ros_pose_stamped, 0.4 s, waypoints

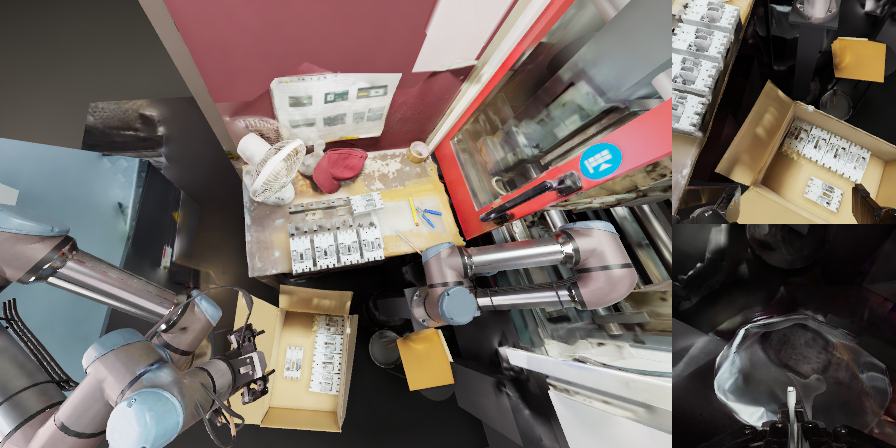R 126 -750 -201, 5 -20 -98, 90 44 -4, 6. L -8 131 292, 6 -35 -93, -98 -18 0, 88. Camera 76 -3 974, 31 -14 -94, -17 -98 8
right_pose: {position: {x: 0.1258, y: -0.7497, z: -0.2011}, orientation: {x: 0.525, y: 0.844, z: -0.073, w: 0.078}}
right_gripper: {position: 0.0057}
left_pose: {position: {x: -0.0078, y: 0.1312, z: 0.2920}, orientation: {x: 0.755, y: -0.629, z: 0.140, w: 0.117}}
left_gripper: {position: 0.0876}

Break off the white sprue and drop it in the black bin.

right_pose: {position: {x: 0.1286, y: -0.7502, z: -0.2012}, orientation: {x: 0.526, y: 0.843, z: -0.072, w: 0.084}}
right_gripper: {position: 0.0004}
left_pose: {position: {x: -0.0079, y: 0.1312, z: 0.2918}, orientation: {x: 0.755, y: -0.629, z: 0.141, w: 0.117}}
